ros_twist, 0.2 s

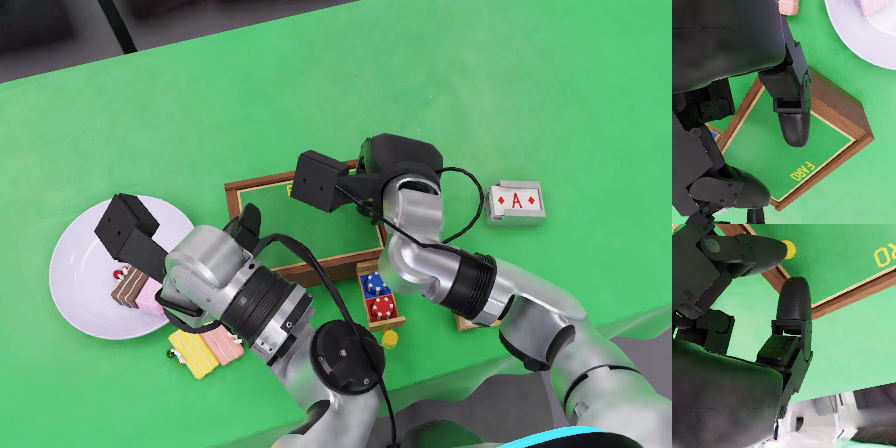R 363 -85 114, 8 17 -98, 97 -25 4, 13, tips 16 72 129, 15 93 125, -32 41 64. L 360 65 164, 63 -76 -16, -23 -38 90, 37, tips 3 -62 124, 3 -107 132, -39 -44 57. Camera 72 59 771, 38 -13 -92, -34 -94 0

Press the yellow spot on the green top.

right_twist: {linear: {x: 0.001, y: -0.001, z: -0.045}, angular: {x: 0.01, y: 0.02, z: 0.00}}
right_gripper: {position: 0.009}
right_thumb: {thumb_x: 0.000, thumb_y: 0.000, thumb_z: 0.000}
right_index: {index_x: 0.000, index_y: 0.000, index_z: 0.000}
right_middle: {middle_x: 0.000, middle_y: 0.000, middle_z: 0.000}
left_twist: {linear: {x: 0.007, y: 0.015, z: 0.006}, angular: {x: 0.01, y: -0.03, z: 0.03}}
left_gripper: {position: 0.044}
left_thumb: {thumb_x: 0.000, thumb_y: 0.000, thumb_z: 0.000}
left_index: {index_x: 0.000, index_y: 0.000, index_z: 0.000}
left_middle: {middle_x: 0.000, middle_y: 0.000, middle_z: 0.000}
